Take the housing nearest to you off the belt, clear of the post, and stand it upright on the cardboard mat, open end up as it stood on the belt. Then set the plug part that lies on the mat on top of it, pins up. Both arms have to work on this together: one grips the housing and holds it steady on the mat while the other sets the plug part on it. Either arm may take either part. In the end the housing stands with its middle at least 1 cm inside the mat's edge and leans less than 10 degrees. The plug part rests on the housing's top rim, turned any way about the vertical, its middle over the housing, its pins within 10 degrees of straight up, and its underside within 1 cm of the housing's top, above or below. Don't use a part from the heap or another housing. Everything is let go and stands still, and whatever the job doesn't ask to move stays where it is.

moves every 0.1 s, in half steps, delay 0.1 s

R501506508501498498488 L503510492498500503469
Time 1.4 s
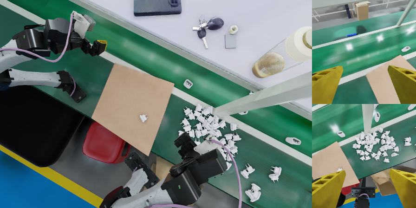C581 R535666241535588533566502425094 L436668352562553557564507424094

R503512517504494498488 L506520485494500505469
R505538548511484495494 L528548451484500516484
R504556577517476490500 L542574424476496527500
R505568602525466486500 L557588400469494537500
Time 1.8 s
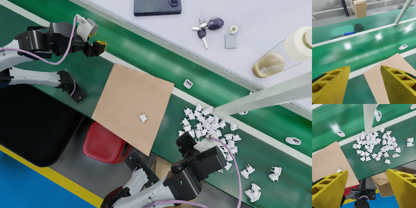C581 R536671243533588534568503427083 L439672347563557552561505421064

R514562618533464482500 L558588399466486540500
R523556625538462478500 L556578398466482537500
R526552632540460475500 L551570394467482535500
R525554634540458475500 L554564391466482534500
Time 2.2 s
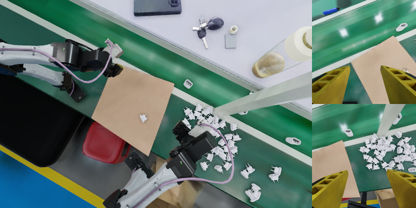C581 R534686257528583548579507440083 L453688327547579539558505419064

R524558638540458475500 L556570385463484538500
R522560637540458475500 L554578381461486541500
R522556637542458476500 L551580377460490542500
R521552636543456474500 L548580375460492545500
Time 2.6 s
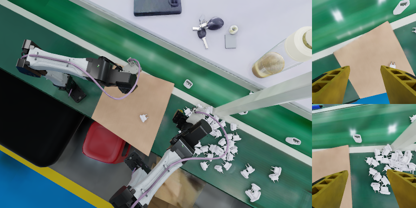C581 R535700272524576561589509454083 L464698310533591527560502420064

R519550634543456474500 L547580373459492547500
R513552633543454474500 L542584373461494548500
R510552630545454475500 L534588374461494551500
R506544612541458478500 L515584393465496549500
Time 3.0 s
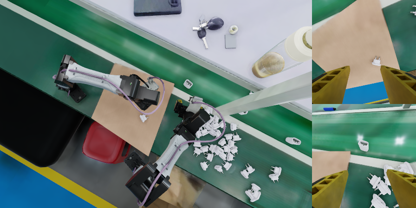C581 R538717291514563576597509475083 L480713287514599505562495422064

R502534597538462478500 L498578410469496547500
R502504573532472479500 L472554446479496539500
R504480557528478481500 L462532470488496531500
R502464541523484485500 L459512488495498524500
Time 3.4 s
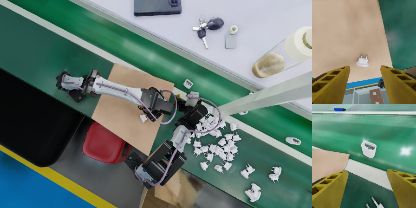C581 R537728301505554584599506490083 L486725273499599490563492423064

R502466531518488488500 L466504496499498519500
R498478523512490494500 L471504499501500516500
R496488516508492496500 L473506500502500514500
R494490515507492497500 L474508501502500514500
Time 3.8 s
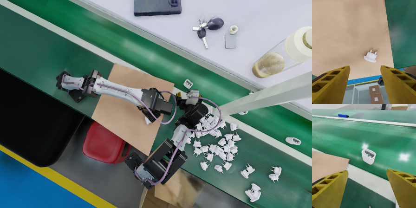C581 R538725303505549587600502493083 L484725272496599487564492423064

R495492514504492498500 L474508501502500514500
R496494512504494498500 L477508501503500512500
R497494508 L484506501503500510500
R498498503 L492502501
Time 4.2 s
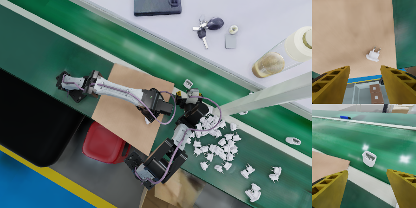C581 R538724305503547588600501496083 L482726272492599488564496423064

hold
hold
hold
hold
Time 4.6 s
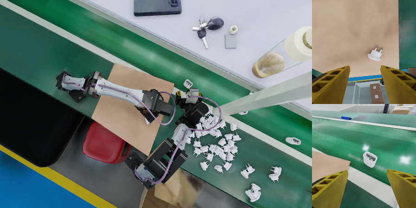C581 R537724305503546589600501496083 L481726272490599488564498423064

hold
R499498492495504504481 L500498510500504493500
R498496486491508506481 L496496519500508490500
R488488459474520519490 L498488555501524471500
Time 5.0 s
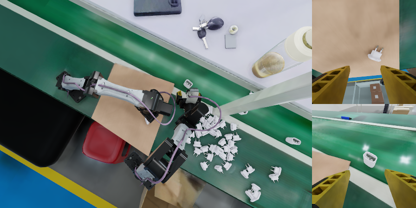C581 R537724305502547588600501496069 L480728272488599489564499423064

R481476437463532528500 L509464583498540447500
R468464418450544535500 L542448614496552426500
R456470407444552541500 L581444624495560410500
R440492402435556547500 L611460619498566407500
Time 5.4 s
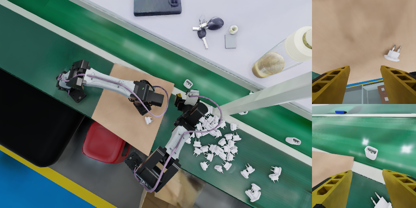C581 R534720299506560580598511485065 L474727285499599488551490414064

R431510397429560550500 L617478611504570409500
R423520395425560552500 L624484599507574411500
R418518394425562550500 L630478591505576410500
R413516398426562548500 L639466580505576407500
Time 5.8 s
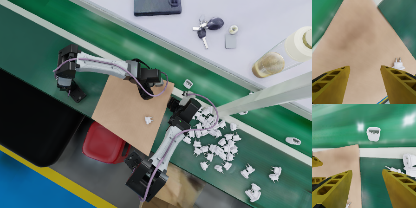C581 R525718292505581558588523459065 L486730306528595483520477405064

R409512400426564545500 L645464572504576405500
R408512405426564545500 L643478561505576407500
R408518409424564544500 L642494553506578413500
R407530411421562544500 L647490542507578411500
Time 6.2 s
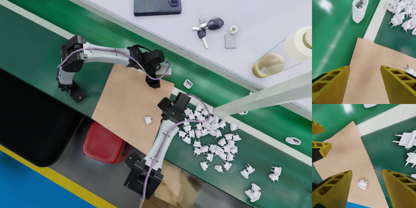C581 R512719285496595531569525432065 L505731320553579469481475405064

R404536411420562546500 L652474535506576406500
R415530419428556539500 L636464519505568410500
R424522428436550535500 L616464507506562420500
R443510442453538525500 L578464494504548439500
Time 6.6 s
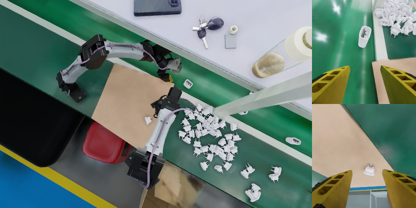C581 R502726279482598506549514414065 L525736327563562453450486414064

R461500452463528518500 L551464490504536454500
R476494461475518511500 L523466492503522468500
R486492465480512508500 L517468497501514474500
R489494467482508504500 L512472501502510480500
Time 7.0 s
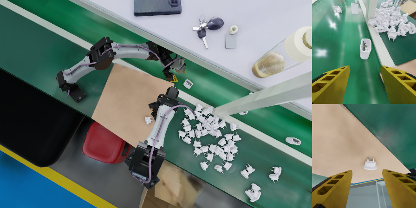C581 R496729276472596495535505406065 L534735326565549442434497425064

R491494469483506503500 L512474504502508480500
R491494469483504503500 L512476504503506482500
R492494470483504503500 L512476504503506482500
R493496473486502502500 L511480505502504484500
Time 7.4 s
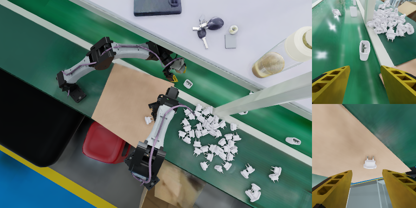C581 R496729275471595494533504406065 L534734326565548441433498426064

R495496479490502500500 L508484506501504488500
R499498484493500500500 L505490503500502493500
R500500490
R501500496
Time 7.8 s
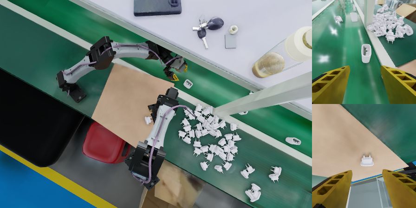C581 R495728272469594489532499405065 L536731327566544439431504427064

hold
hold
hold
hold
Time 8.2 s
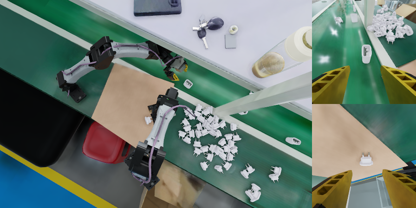C581 R494728272469594488532499405065 L536731327567543439431504427064

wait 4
R497512500500500503500 L505510494
R494522498500500507500 L512516487
R486546495498500513500 L527532473
R477570491493500520500 L543548457502500501500
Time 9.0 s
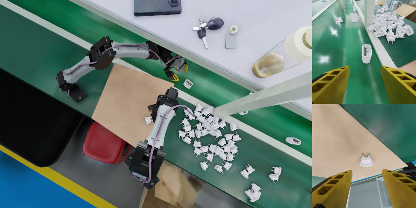C581 R495730272469594488532498405065 L537732327567543439431504427064

R471574492495500521500 L548550451
R471566496499500519500 L547544452
R479542502505500513500 L533526475
R484524506509500509500 L525510493
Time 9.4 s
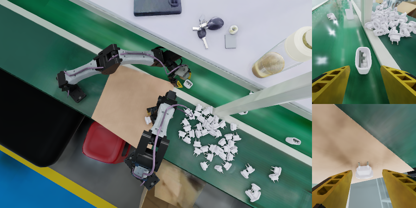C581 R491740269462591482532494405065 L543740318565543437429504430064

R488512506507500507500 L512502504
R488508503505500506500 L509502509
R489506502503500507500 L505508506
R490504500503500507500 L505506506
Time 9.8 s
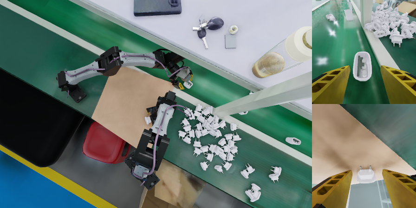C581 R491742270462591484532497405065 L545740316565543437429504429064

R490504497503500507500 L505506506
R490504497503500507500 L504506508
R492504497 L504506505
R496502499 L502508504
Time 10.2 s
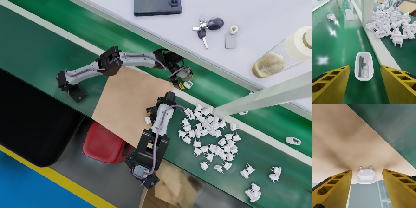C581 R490742270460590485532498405065 L545740317566543438430505429064

L500506503
hold
hold
hold
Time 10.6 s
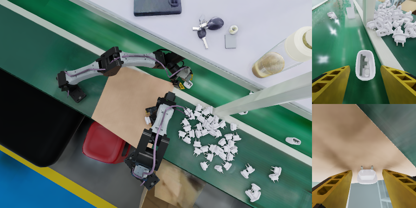C581 R489743270459590485532499405065 L545741317566544439431504428064

hold
R500500500498500499460 L500498500500502500460
R500498500498500499460 L500498500500500500460
R502498501498500499480 L500498500500500500477
R502498501498500499494 L500500500500500500494
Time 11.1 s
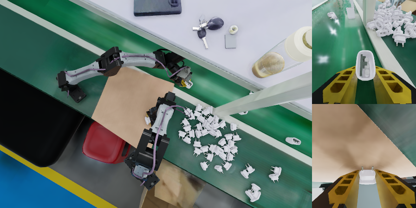C581 R489743270459590485532499405031 L545740317566544439431504428028

R502498501498500499494 L500500500500500500494
R502498501498500499494 L498500499500500500494
R502486501498500499504 L498492499500500500504
R503472502 L498486499
R504454508517490490500 L477462494
R506440512536480481500 L455438487498504499500
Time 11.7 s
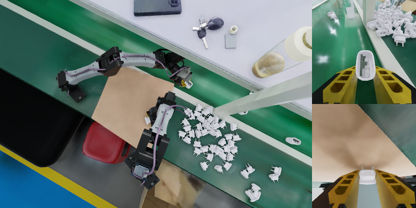C581 R489742270459590485532499405031 L545741317566544439431504428028

R509434514557468472500 L410428475500514500500
R514438522569460466500 L384416466501524496500
R519452531576454463500 L369416460499532487500
R522462541578452460500 L359418450496540485500
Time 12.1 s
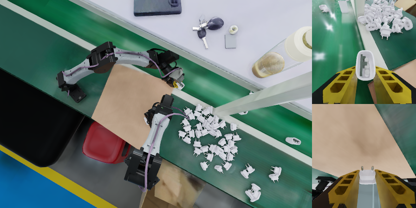C581 R488732270467594500543515411031 L533740315562549439430500429028

R527464549581452460500 L357442439494544484500
R528460557583452456500 L364458442497542483500
R531458567586452456500 L382472452497536483500
R533456571589452455500 L399478459497530483500
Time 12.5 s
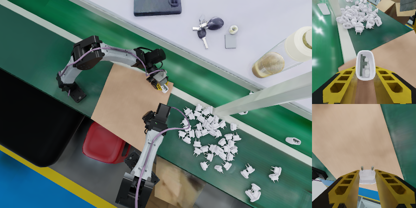C581 R488727271480594529567535434031 L508735309550548428418498442028

R532454575590452457500 L429480469497522483500
R533448578595450457500 L452482478496514485500
R531444584598450457500 L478480486497510483500
R530440585600448456500 L490482490498508486500
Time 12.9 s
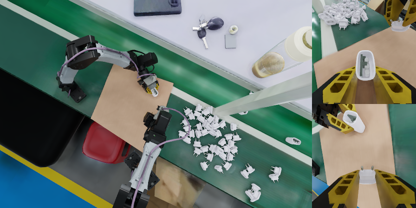C581 R490726275484582555584541464031 L496739305544547424414499450028

R527436586601448455500 L491492491495506489500
R526432587603446453500 L491500491496506492500
R522436582603446453500 L491506491496504492500
R521432577605446450500 L491510491496504495500
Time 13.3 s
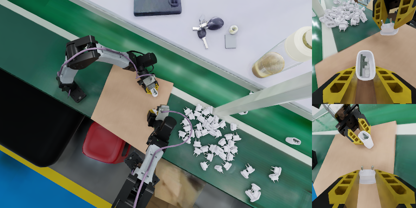C581 R493726281480559578593536497031 L496739305545546424413503450028

R517430566601450452500 L489510492495504497500
R512424558595454453500 L489512492
R507420545578466460500 L489512492
R504422532562474466500 L489512492
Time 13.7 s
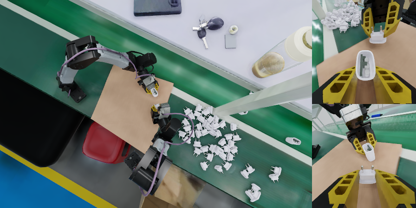C581 R495727286469534589594522525031 L497739304546544423413506451028

R503424524547484472500 L487512493
R504440518535488478500 L487512493
R505454513526494484500 L487512493
R505462511521496488500 L489512495498502506500
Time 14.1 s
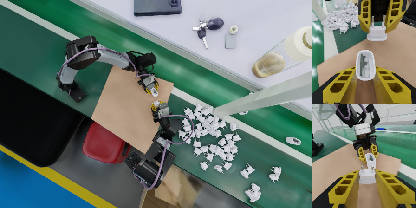C581 R494723288465523591594510534031 L497739304547543423413506451028

R506470509517498490500 L488512496498502506500
R505478506510498493500 L490512497500500507500
R505488503505500496500 L490512497500500507500
R502496501 L490512497500500507500
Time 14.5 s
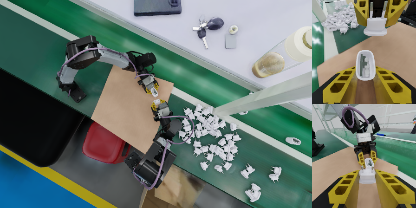C581 R495718289464517592593502537031 L497738304547542422413507452028

L491510499500500507500
L491510499500500507500
L491510499500500507500
L491510499500500507500
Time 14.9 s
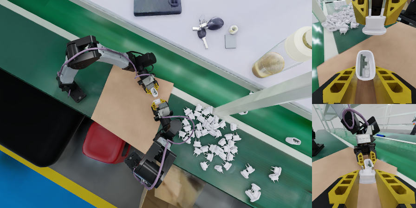C581 R495718289464517592593501537031 L497738304546542422413508452028

R497500508 L493510500500498507500
R496498516 L493510500499498509500
R492496539 L493508500499498509500
R487496559 L494508498499498509500
R485502568 L494506498500498507500
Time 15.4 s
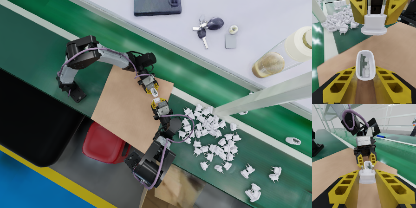C581 R494717292463516592593499538031 L497738304546542422413508452028

R488514565494506505500 L496506499500498507500
R494526553493508507500 L496506499500498507500
R499532543494508505500 L494506498500498507500
R503532527495508504500 L496506499500498507500
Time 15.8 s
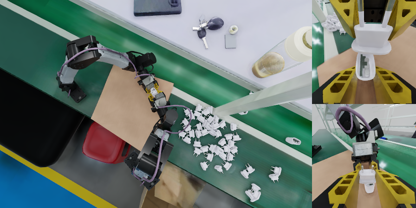C581 R491717301462516591592499539031 L497738304546542422413508452028

R504526515496506502500 L496506499500498507500
R505516511 L496506499500498507500
R503510510 L496506499500498507500
R503508510 L496506499500498507500
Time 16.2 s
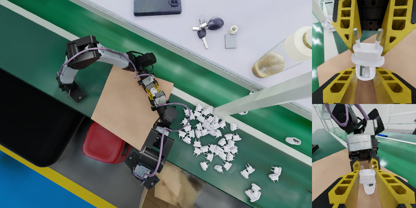C581 R491721303463517591593501538031 L497738304546542422413508452028

R503506507 L496506499500498507500
R501506506 L494506498500498507500
R501506506 L496506499500498507500
R501506506 L496506499500498507500
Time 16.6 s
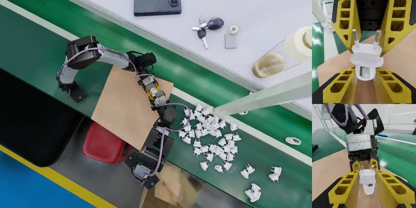C581 R491721303463517591593500537031 L497738304546542422413508452028

R501506506 L494506498500498507500
R501504506 L496506499500498507500
R500504503 L496506499500498507500
R500504500 L496506499500498507500
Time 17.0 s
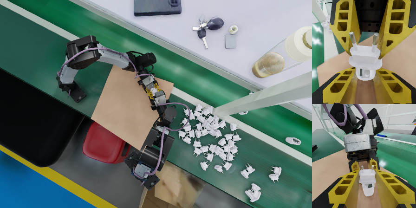C581 R491721304464517592593500537031 L497738304546542422413508452028

L496506499500498507500
R498504499 L496506499500498507500
L496506499500498507500
R498504499 L496506499500498507500
L496506499500498507500
R498504499 L496506499500498507500
L496506499500498507500
L496506499500498507500
L496506499500498507500
L496506499500498507500
L496506499500498507500
L496506499500498507500
L496506499500498507500
L496506499500498507500
L496506499500498507500
L496506499500498507500
R500504497499500502540 L496506499500498507500
R500504497499500502540 L496506499500498507500
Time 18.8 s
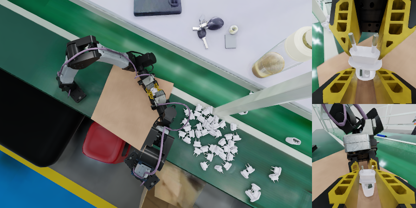C581 R491721304464517592593501537031 L497738304546542422413508452028

R501498498500500500527 L496506499500498507500
R503490500 L496506499500498507500
R505482496 L496502499500498507540
R506478492 L497498500500498507540
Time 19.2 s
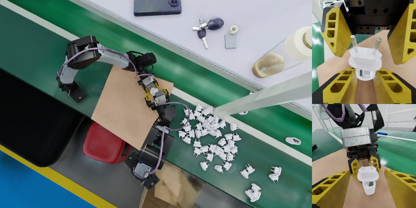C581 R491723304464519591593503536073 L496739304546543422412506452036

R514460471 L504492501500500503533
R519442452507500497500 L519472504501500491511
R529426432507500497500 L523472506504498488506
R530426423508496496500 L526474509507498487500
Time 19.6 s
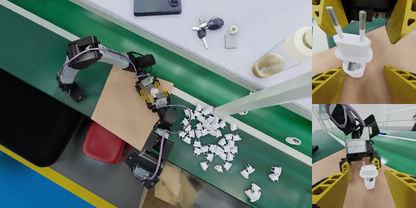C581 R493719300466519592594504534073 L492742303542544420412498453077

R517448436504494498500 L522474514507498487500
R503468451501490498500 L519472521507498487500
R492490470498490499500 L504468542507498487500
R490496480500490500500 L492460563507498487500
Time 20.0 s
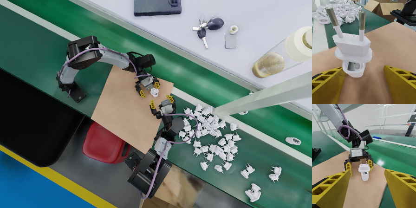C581 R498711291467517593594502533073 L492742303541544420412499453077

R492496487501492498500 L481448582504496488500
R495492489504494498500 L474436592505496489500
R496490492505496496500 L482432573505498489500
R497488493505496496500 L495428548506502485500
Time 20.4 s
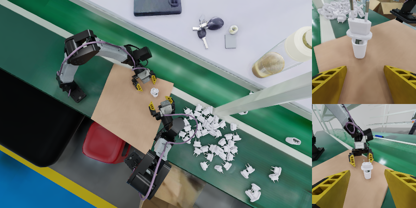C581 R497711290465518592594504535073 L487741314542545421413496451077

R499488494505496496500 L508432523507504480500
R500488497505498496500 L518436513506506477500
R498492499 L522438511506504475500
L526440511506502475500
